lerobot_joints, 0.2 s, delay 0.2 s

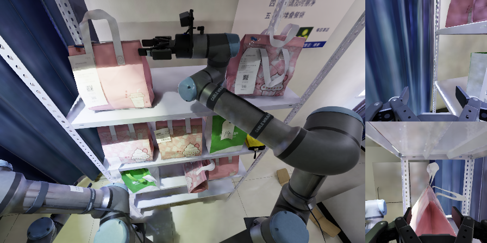R joints -46 -106 -69 -6 136 0, 455 194 962, 0 100 -1, 100 0 0, 77. L joints 15 -123 -137 -76 26 158, 299 651 250, 97 -15 -18, -15 -99 0, 88. Camera -69 79 1140, 69 -3 -72, -4 -100 1
{"right_j1.pos": -46.1, "right_j2.pos": -105.6, "right_j3.pos": -69.2, "right_j4.pos": -5.5, "right_j5.pos": 136.3, "right_j6.pos": -0.5, "right_grip.pos": 88, "left_j1.pos": 15.2, "left_j2.pos": -122.9, "left_j3.pos": -137.3, "left_j4.pos": -76.4, "left_j5.pos": 26.1, "left_j6.pos": 158.3, "left_grip.pos": 100}

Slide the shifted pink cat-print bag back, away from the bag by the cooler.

{"right_j1.pos": -38.9, "right_j2.pos": -87.7, "right_j3.pos": -93.1, "right_j4.pos": -0.8, "right_j5.pos": 115.5, "right_j6.pos": -1.1, "right_grip.pos": 88, "left_j1.pos": 15.2, "left_j2.pos": -122.9, "left_j3.pos": -137.3, "left_j4.pos": -76.4, "left_j5.pos": 26.1, "left_j6.pos": 158.3, "left_grip.pos": 100}
